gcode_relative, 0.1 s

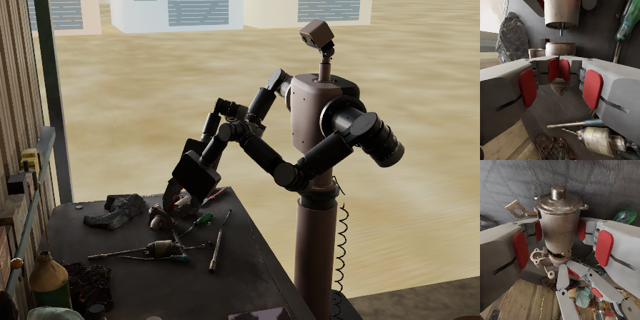R 519 -71 28, 40 27 -88, -71 70 -11, 73. L 577 16 56, 42 -40 -82, -59 56 -58, 11. Base. Camera 750 1659 856, -24 -91 -34, -97 25 0

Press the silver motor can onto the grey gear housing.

T1 G91 G1 X0.5 Y-1.8 Z-1.4 A-0.3 B-0.1 C-0.1 S62.6
T2 G91 G1 X0.0 Y0.0 Z0.0 A0.0 B0.0 C0.0 S10.7
